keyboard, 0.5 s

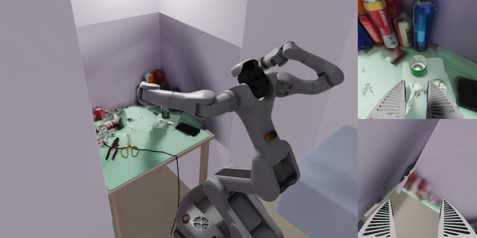R 357 875 1759, -51 62 60, 43 -42 80, 119. L -120 1182 1780, 20 82 54, 94 -1 -34, 55. Camera 1244, 0 56 83, 100 0 0

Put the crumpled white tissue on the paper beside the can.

L> a12 r79 s30
